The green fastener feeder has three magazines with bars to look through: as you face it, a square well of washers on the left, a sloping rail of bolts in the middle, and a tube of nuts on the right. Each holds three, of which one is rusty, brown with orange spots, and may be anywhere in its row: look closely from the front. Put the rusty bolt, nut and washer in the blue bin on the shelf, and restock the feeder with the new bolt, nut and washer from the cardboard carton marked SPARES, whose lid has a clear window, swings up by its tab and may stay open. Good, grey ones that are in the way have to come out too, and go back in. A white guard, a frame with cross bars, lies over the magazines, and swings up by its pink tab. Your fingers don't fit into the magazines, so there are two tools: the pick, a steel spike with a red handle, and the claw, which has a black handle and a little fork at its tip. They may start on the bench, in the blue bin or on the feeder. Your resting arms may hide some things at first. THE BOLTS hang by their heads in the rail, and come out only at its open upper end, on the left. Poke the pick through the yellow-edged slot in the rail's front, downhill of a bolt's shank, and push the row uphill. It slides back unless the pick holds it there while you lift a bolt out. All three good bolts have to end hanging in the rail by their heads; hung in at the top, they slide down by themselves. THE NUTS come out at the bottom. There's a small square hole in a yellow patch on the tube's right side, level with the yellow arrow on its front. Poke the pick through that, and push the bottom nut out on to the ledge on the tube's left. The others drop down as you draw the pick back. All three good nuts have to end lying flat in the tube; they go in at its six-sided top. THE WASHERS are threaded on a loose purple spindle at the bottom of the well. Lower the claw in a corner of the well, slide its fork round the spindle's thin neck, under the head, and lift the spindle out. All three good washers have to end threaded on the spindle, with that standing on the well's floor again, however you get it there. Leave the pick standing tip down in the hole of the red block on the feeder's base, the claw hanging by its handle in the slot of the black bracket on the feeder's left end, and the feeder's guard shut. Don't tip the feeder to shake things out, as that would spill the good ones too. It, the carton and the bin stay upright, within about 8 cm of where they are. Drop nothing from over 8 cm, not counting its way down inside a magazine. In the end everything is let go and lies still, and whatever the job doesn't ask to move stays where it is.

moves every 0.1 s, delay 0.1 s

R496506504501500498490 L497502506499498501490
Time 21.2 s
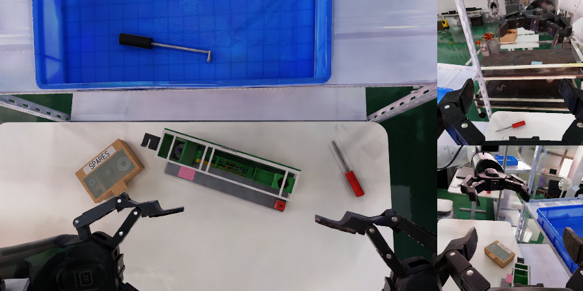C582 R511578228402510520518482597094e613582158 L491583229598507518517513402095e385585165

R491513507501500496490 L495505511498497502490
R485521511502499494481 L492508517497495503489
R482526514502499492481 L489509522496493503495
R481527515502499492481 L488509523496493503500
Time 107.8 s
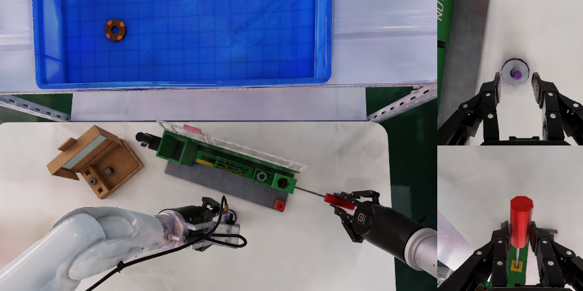C582 R554697236468590529470519407022e610572171 L485701221538592496485502401037e413585194

L503515499
L502510498
L501505499
L501503499
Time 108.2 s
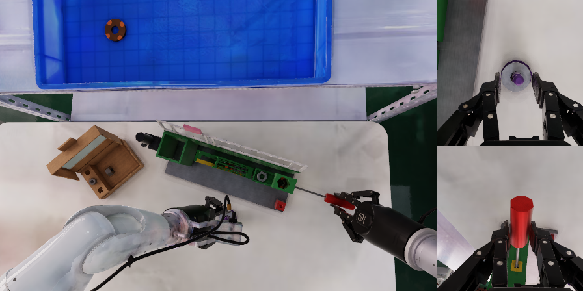C582 R554697236468590529470519407022e610572171 L486705221538592496485502401037e415587194

L500501500500500500490
L500501500500500500490
L500501500500500500481
L500501500500500500481
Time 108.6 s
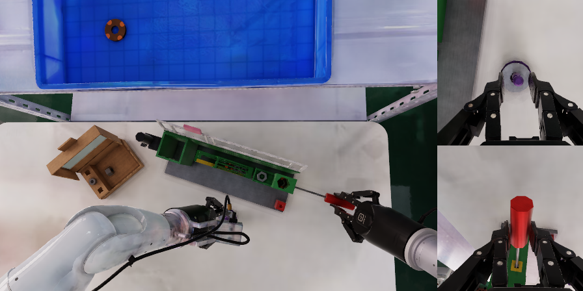C582 R554697236468590529470519407022e610572171 L486705220538592496485502401026e416588194

L500500500500500500483
L500500500500500500487
L500500500500500500490
L500500500500500500495
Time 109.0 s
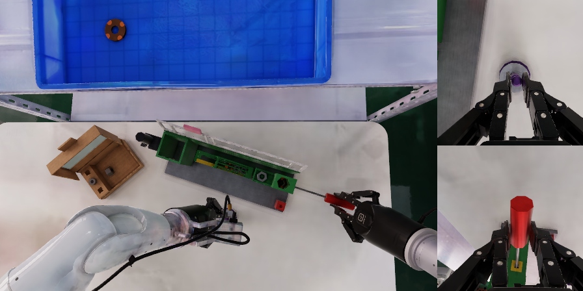C582 R554697236468590529470519407022e610572171 L486705220538592496485502401012e416588194

L500500500500500500495
L500495500500499500495
L500490500
L497480506500496500490
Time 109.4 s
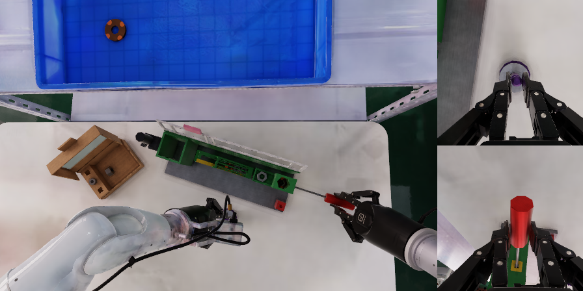C582 R554697236468590529470519407022e610572171 L486704220538592496486502401012e415587194

L493473512499492500490
L490470521499487500490
L488470525498483501490
L486471527498481501490
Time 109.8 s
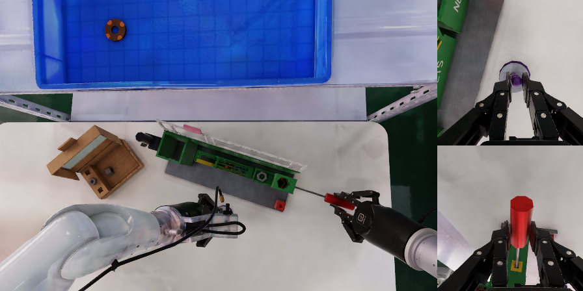C582 R554697236468590529470519407022e610572171 L483695225538593499501499400012e412582195

L486471527499481500490
L485471527499481500490
L484472526498481501490
L485471527499480501490
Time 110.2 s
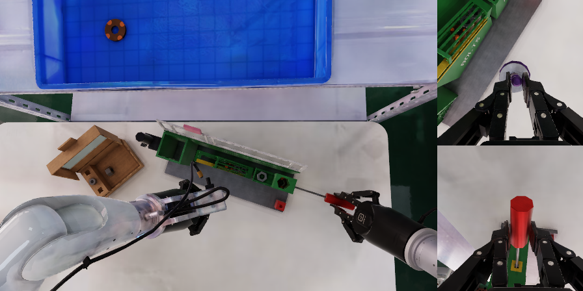C582 R554697236468590529470519407022e610572171 L478684235535593506529496404012e409576196

L486471527500480500490
L485471526500481500490
L484472525500481501490
L484474526501481501490
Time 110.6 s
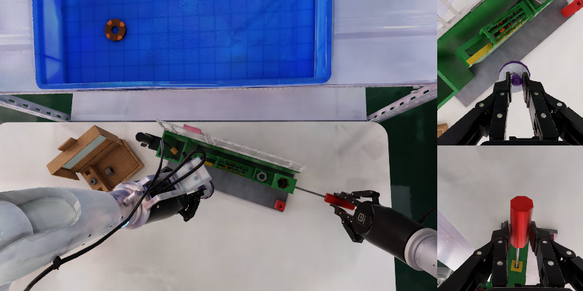C582 R554697236468590529470519407022e610572171 L473674245531594514555494417012e407569197

L485475527501481501490
L483479527502480501490
L481482528503481501490
L480488524504483501490
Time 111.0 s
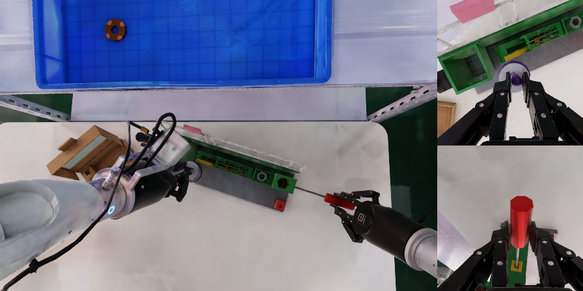C582 R554697236468590529470519407022e610572171 L466665256524594524577496437012e407564198

L480493521504484501490
L485496515503489501490
L488499511502491501490
L489500510502491501490
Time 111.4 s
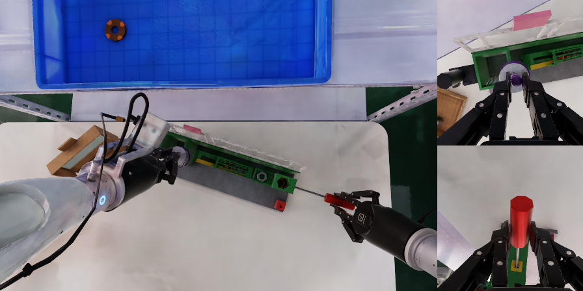C582 R554697236468590529470519407022e610572171 L460663264517593532589499454012e406563198

L491501508501493501490
L494502505501495500490
L494502505501495500490
L496501503501497500490
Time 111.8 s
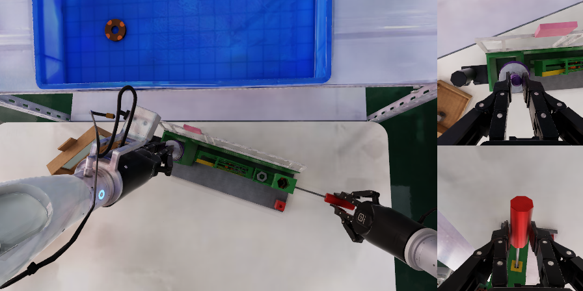C582 R554697236468590529470519407022e610572171 L456663267513593535593501463012e406563198

L496501503501497500490
L495502503501496500490
L493502504501495501490
L496501502
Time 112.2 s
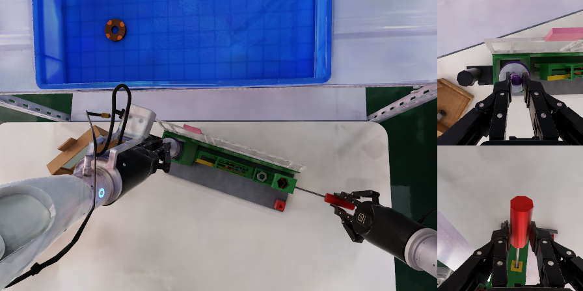C582 R554697236468590529470519407022e610572171 L454664269511592537595502468012e406564198

hold
hold
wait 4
L501503500
L501505500
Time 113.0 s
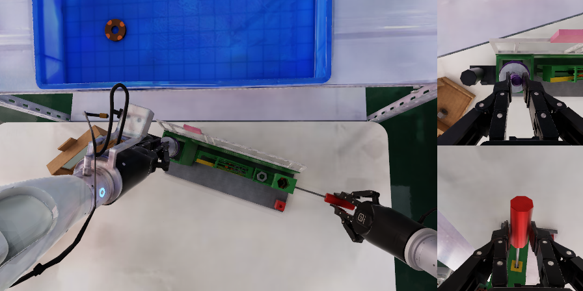C582 R554697236468590529470519407022e610572171 L453664269509592537595503470012e406564198

L501507500
L500508500
L500507500
L500507500
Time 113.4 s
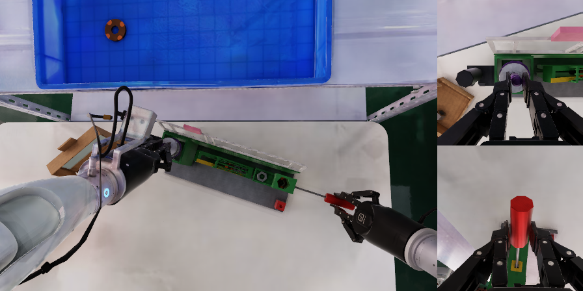C582 R554697236468590529470519407022e610572171 L454667269510592537595503469012e406566198

L499507501
L499506501
L499505501
L500504501
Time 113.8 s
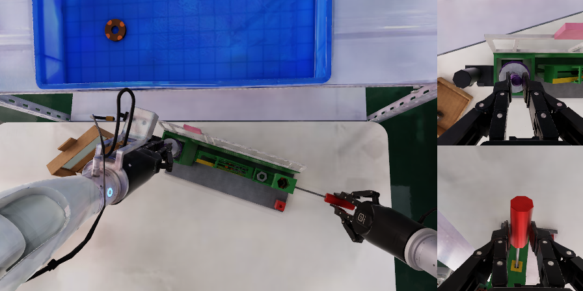C582 R554697236468590529470519407022e610572171 L454669269510592537595502470012e406567198

L499502500
hold
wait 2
L499504501
L499507501
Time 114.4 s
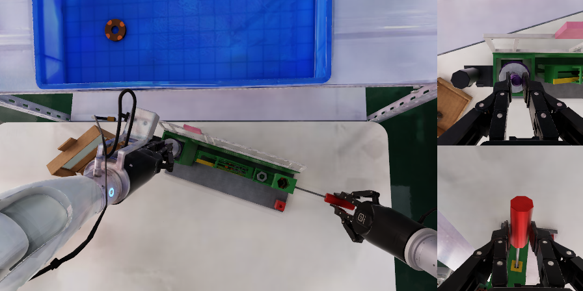C582 R554697236468590529470519407022e610572171 L454670269510592537595502470012e406568197

L499515500
L500521500
L500526499
L500528498
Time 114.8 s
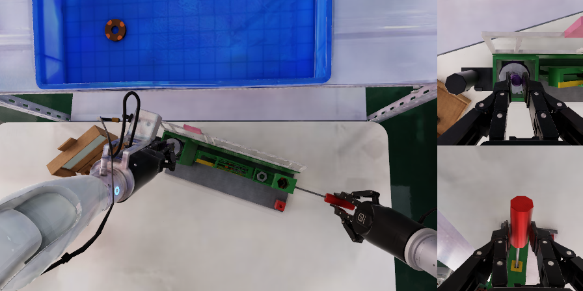C582 R554697236468590529470519407022e610572171 L454676269510592538595503470012e407571197

L500527498
L501527498
L501524499
L501522499
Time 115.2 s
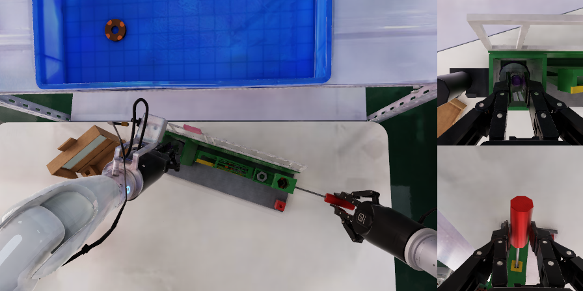C582 R554697236468590529470519407022e610572171 L454687269510592538595503470012e409577196

L501516499
L500511499
L500505500
L500502500
